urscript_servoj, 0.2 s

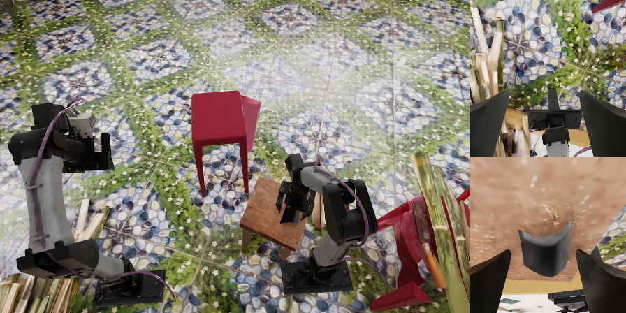R joints 8 94 49 -45 0 30, 219 -260 270, -1 0 -100, -38 -92 0, 80. L joints 12 86 110 -86 6 9, 279 354 570, 48 -2 -88, 1 -100 2, 87. Camera -153 -43 1234, 56 -2 -83, -5 -100 -2
servoj([0.1420, 1.6477, 0.8613, -0.7900, -0.0008, 0.5313]) # right
rq_move(20) # right
servoj([0.2014, 1.4941, 1.9189, -1.5061, 0.1120, 0.1615]) # left
rq_move(0) # left

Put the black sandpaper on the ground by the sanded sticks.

rq_move(138) # right
